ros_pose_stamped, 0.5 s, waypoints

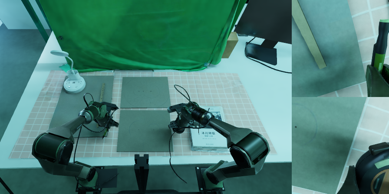R 229 -158 80, 8 2 -100, 31 -95 1, 59. L 241 231 61, 7 -3 -100, -28 -96 0, 9. Camera -135 33 908, 56 -1 -83, 1 -100 1
right_pose: {position: {x: 0.2290, y: -0.1576, z: 0.0805}, orientation: {x: -0.987, y: -0.156, z: -0.040, w: 0.002}}
right_gripper: {position: 0.0594}
left_pose: {position: {x: 0.2409, y: 0.2309, z: 0.0610}, orientation: {x: 0.989, y: -0.143, z: 0.039, w: 0.007}}
left_gripper: {position: 0.0093}

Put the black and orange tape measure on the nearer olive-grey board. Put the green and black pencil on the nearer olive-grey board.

right_pose: {position: {x: 0.2358, y: -0.0908, z: 0.0764}, orientation: {x: -0.987, y: -0.152, z: -0.040, w: 0.022}}
right_gripper: {position: 0.0188}
left_pose: {position: {x: 0.2427, y: 0.1594, z: 0.0659}, orientation: {x: 0.992, y: -0.113, z: 0.045, w: 0.023}}
left_gripper: {position: 0.0000}
